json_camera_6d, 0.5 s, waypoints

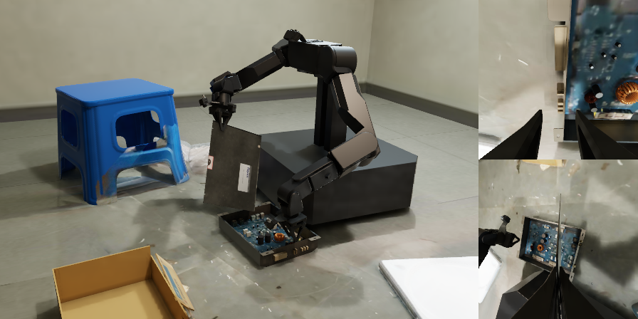R -68 -123 1735, -2 99 -17, -63 12 77, 2. L 192 273 1579, 14 91 40, -49 -29 82, 36. Camera 897, 0 -94 -34
{"right": {"position": [-0.068, -0.123, 1.735], "rotation": [-0.776, -0.120, -0.619, -0.630, 0.124, 0.766], "gripper": 0.002}, "left": {"position": [0.192, 0.273, 1.579], "rotation": [-0.864, 0.306, -0.401, -0.485, -0.291, 0.825], "gripper": 0.036}}

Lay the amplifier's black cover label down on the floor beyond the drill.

{"right": {"position": [-0.102, -0.154, 1.762], "rotation": [-0.546, -0.121, -0.829, -0.820, -0.124, 0.559], "gripper": 0.000}, "left": {"position": [0.192, 0.273, 1.580], "rotation": [-0.865, 0.305, -0.399, -0.484, -0.295, 0.824], "gripper": 0.038}}
